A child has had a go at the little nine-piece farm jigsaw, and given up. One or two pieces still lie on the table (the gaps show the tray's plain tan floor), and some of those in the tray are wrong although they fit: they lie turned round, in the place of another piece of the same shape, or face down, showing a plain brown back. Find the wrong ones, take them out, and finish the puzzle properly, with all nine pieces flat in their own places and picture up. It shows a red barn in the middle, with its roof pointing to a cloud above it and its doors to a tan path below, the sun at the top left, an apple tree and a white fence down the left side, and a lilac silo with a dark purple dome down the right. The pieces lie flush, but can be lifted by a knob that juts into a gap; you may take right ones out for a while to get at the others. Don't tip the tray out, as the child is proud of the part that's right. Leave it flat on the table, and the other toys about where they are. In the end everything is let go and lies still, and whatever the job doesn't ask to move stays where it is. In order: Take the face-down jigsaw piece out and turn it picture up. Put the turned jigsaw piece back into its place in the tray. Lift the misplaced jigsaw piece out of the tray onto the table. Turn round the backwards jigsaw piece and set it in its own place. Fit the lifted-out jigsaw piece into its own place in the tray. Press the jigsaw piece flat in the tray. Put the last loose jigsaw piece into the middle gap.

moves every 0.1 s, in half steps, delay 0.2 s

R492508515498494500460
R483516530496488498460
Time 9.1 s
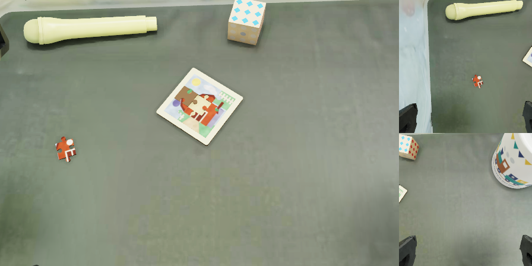C566 R567604324502588547600500496090 L429608328501589545600499499090

R460536559490476497460
R438550581487466495464
R420562593485460494474
R410566596487458493491
R399568589491456491500
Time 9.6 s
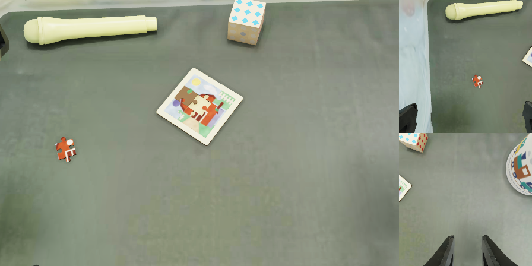C566 R560612332496592539600501509019 L429608328501589545600499499090

R390572582491456491500
R381580569493454489500
R374586562493454489500
R370594544491454489500
R365598537491454489500
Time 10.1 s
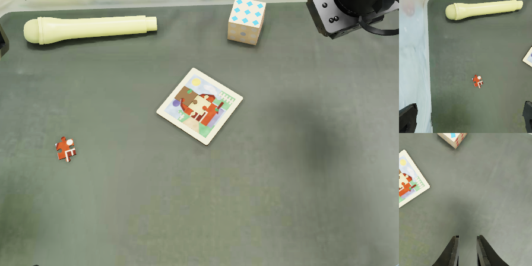C566 R537631347490596525592499539015 L429608328501589545600499499090

R363604519491454489500
R360610507493454487500
R370610490493456487500
R380608485493458487500
R414590483493468489500
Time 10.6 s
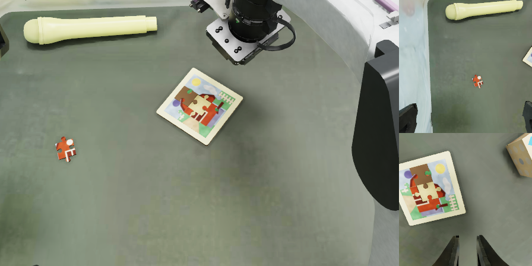C566 R508654350491599512575499566015 L429608328501589545600499499090

R442574488493478491500
R473548493495488492500
R490530497495492494500
R498520498495496494500
R500518496495496494500
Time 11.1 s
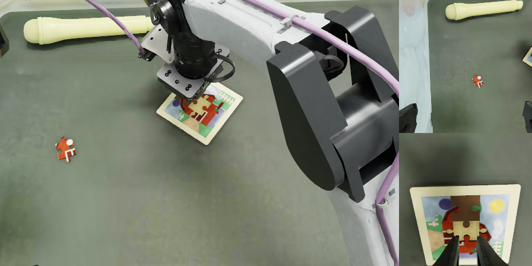C566 R492671346495600505561499579014 L429608328501589545600499499090

R501516494495496494500
R501516492495496494500
R501512492496496496500
R501512492496498496500
R501512492495498494500
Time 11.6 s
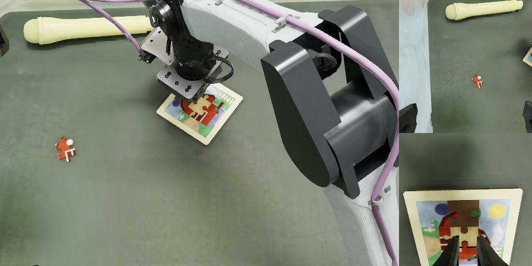C566 R492673346496600505561499579014 L429608328501589545600499499090

R503512490495498494500
R503512490493498495500
R503510490493498495500
R503508490496498496500
R501502492
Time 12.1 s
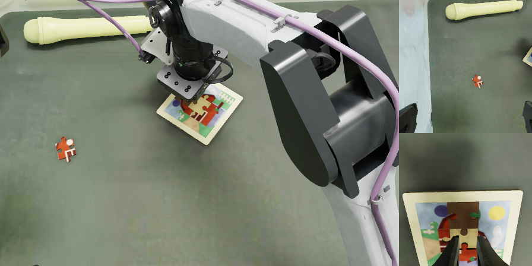C566 R492673346496600505561499579014 L429608328501589545600499499090

R501498494
R502498496
hold
hold
hold
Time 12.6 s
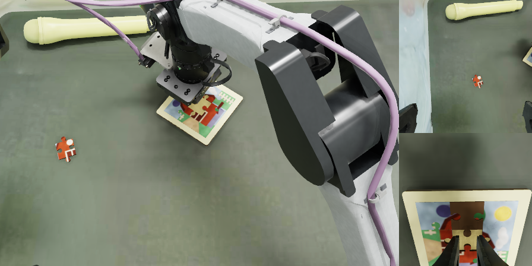C566 R492675345498600503560499580014 L429608328501589545600499499090

hold
R502504500498500498500
R504510500
R504510500
R504516500
R506520499496502498500
R508522499
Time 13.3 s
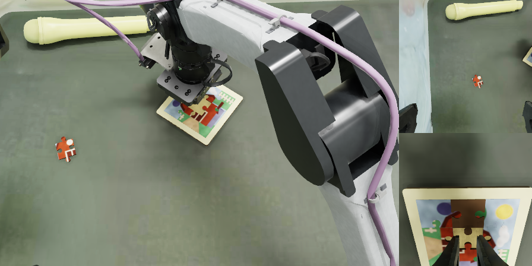C566 R493675345498600502560499580014 L429608328501589545600499499090

R510526499496502496500
R510526499496502496500
R508522499
R508518501
R506514501
R506512501
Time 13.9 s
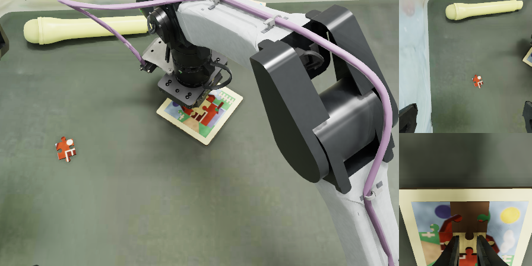C566 R493677344499600500560500580014 L429608328501589545600499499090

R504510502
R504512502
R504510502
R502506502
hold
hold
